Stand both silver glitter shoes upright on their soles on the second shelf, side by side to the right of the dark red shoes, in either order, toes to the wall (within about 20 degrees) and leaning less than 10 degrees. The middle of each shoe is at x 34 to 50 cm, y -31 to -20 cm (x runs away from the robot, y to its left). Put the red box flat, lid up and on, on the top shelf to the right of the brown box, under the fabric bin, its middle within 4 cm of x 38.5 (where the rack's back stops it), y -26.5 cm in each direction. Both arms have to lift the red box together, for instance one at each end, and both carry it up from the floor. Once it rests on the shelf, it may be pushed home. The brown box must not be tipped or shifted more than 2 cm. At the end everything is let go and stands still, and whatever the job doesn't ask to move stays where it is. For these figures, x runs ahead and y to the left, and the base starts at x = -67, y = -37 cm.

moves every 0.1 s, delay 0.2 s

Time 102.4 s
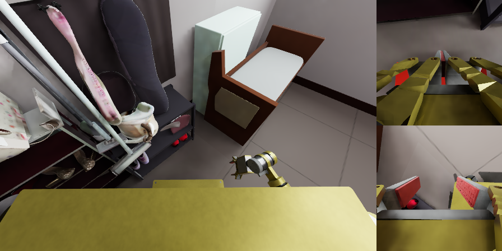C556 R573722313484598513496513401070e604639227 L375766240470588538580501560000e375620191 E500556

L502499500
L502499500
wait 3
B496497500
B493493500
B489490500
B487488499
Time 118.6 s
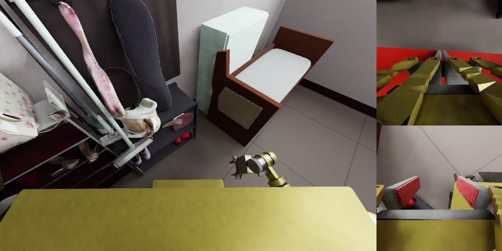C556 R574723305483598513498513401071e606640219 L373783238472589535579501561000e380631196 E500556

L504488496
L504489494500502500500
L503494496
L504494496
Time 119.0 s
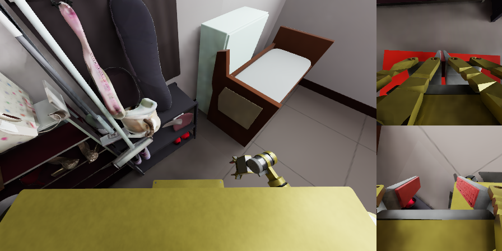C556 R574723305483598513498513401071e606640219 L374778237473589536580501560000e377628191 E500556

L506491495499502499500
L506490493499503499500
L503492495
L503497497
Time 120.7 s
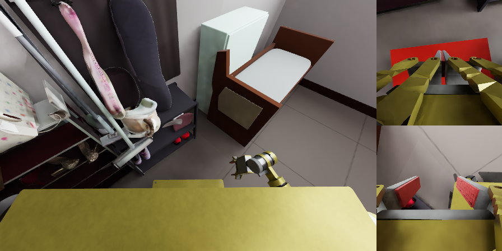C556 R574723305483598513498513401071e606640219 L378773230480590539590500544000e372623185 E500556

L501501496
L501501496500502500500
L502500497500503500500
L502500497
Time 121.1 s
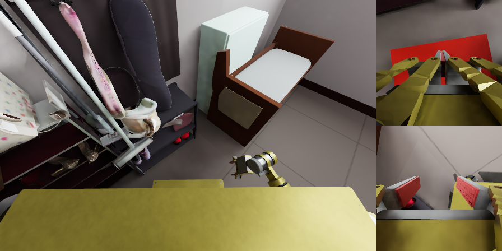C556 R574723305483598513498513401071e606640219 L379773228482590540592500540000e372623184 E500556

L501500497500502500500
L501500498
L500501498500502500500
L501501498
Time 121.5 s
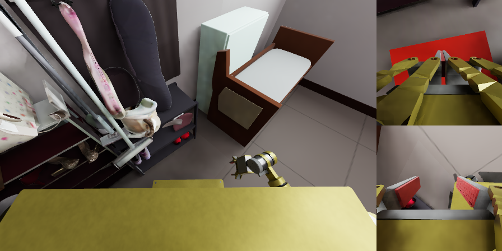C556 R574723305483598513498513401071e606640219 L379773227483590541593500538000e372622184 E500556

L501500498500502500500
L501500498
L500501497500501500500
L501501497500502500500
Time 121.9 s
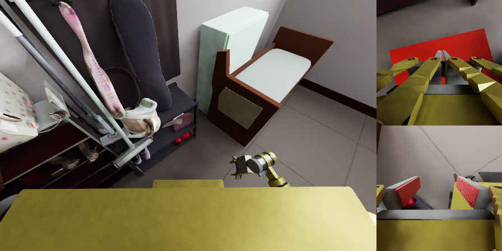C556 R574723305483598513498513401071e606640219 L380773227484590541594500535000e371622184 E500556

L501500498
L501500498500501500500
hold
hold
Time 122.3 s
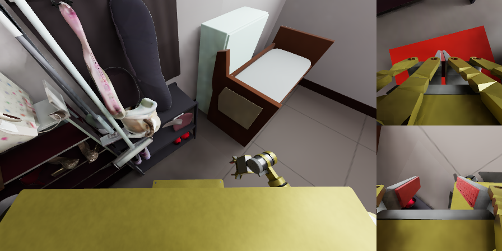C556 R574723305483598513498513401071e606640220 L380773226485590541594500533000e371622184 E500556

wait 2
B505500505
B510501509
B515501512
B518502514
B519502515
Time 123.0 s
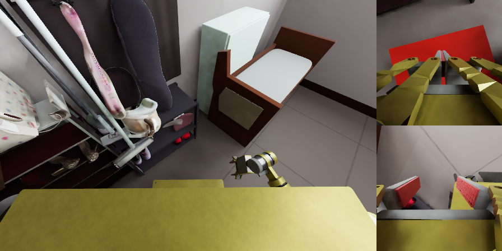C556 R570723312483598513499513401071e603640228 L378773231485590541594500534000e369622189 E500556

B519502516
B519501516
B519501516
B519501516
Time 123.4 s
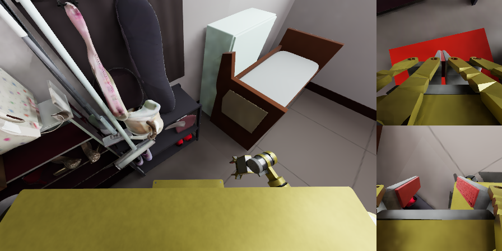C556 R573724313483598513499513401071e606641228 L381774230484590541594500535000e373623189 E500556

B519501516
B519502516
B519502516
B520502516
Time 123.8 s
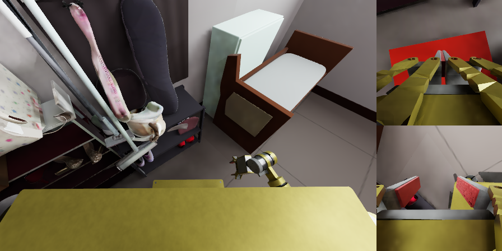C557 R574723315483598513499513401071e607640230 L382774232484590541594500535000e373622190 E500556

B520501515
B520501515
B519501516
B519501516
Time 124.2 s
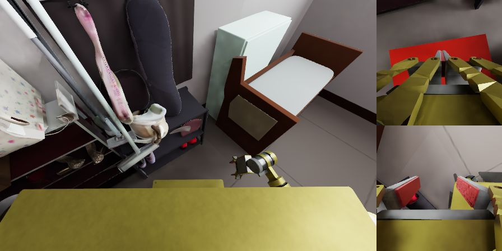C557 R574725311483598513500513401071e608642227 L383776227484590541593500536000e375624185 E500556

B519501516
B519501516
B519501516
B519501516
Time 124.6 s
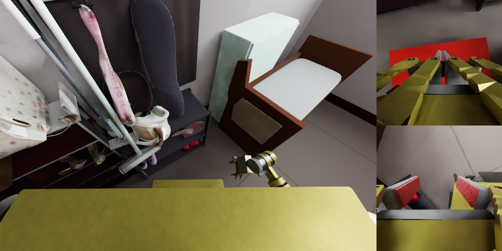C556 R570721312483598513499513401071e603637227 L378771231485590541594500534000e369620189 E500556

B519502516
B519502516
B519502516
B519501516
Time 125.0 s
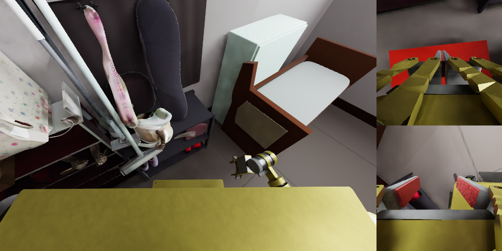C557 R574725311483598513499513401071e607641226 L382775230485590541594500534000e373624188 E500556

B519501516
B519501516
B519501516
B520501516
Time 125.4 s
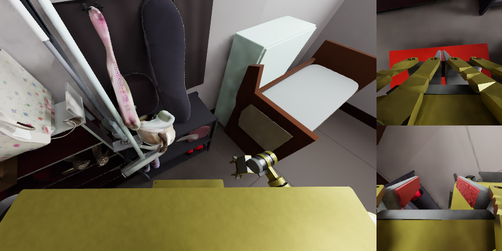C556 R574724311483598513498513401071e606641226 L380775232485590541594500533000e371624190 E500556

B520501516
B520501515
B519501516
B519501516
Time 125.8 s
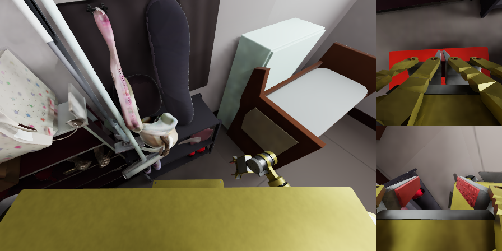C556 R574721312483598513498513401071e607638227 L381772231485590541594500534000e372620190 E500556

B519501516
B519501516
B514501511
B509500507
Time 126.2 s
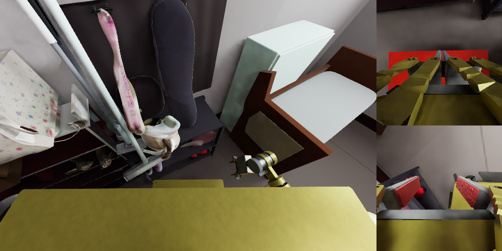C557 R573724310483598513499513401071e606641224 L381774228485590541594500534000e372623187 E500556

hold
hold
hold
hold
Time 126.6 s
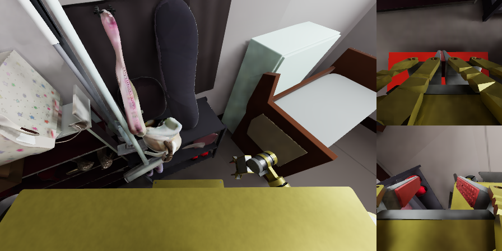C557 R573727307483598513497513401071e604644221 L379777228485590542595500533000e370626187 E500556

hold
L499504501
L499508502
L499508502
L499507502
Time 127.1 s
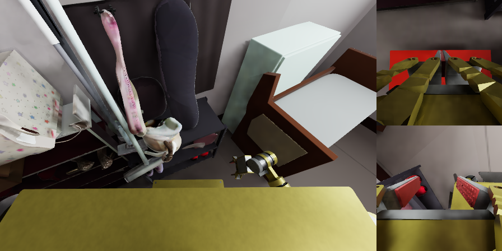C557 R573727306483598513497513401071e604644221 L378779227485590541595501532000e370627188 E500556

L500506502
L500506502
L499505502
L499505502
